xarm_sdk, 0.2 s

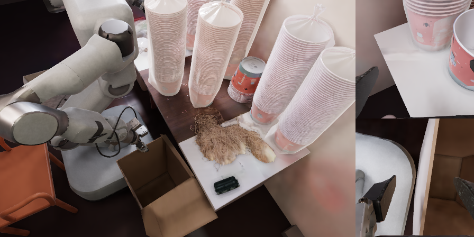R -12 -293 -49, 31 6 -95, 24 -97 2, 71. L 409 429 164, 73 -38 -57, -45 -89 3, 100. Camera -90 -791 919, 27 49 -83, 89 -45 2
right.set_servo_cartesian([-12.3, -292.9, -48.8, 178.8, -18.3, 14.1])
right.set_gripper_position(601)
left.set_servo_cartesian([409.3, 428.7, 163.7, 176.7, -55.1, -23.9])
left.set_gripper_position(850)

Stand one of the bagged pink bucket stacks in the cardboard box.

right.set_servo_cartesian([-2.3, -279.7, -28.0, 176.8, -26.2, 28.2])
right.set_gripper_position(849)
left.set_servo_cartesian([397.2, 388.3, 180.7, 175.2, -56.5, -31.2])
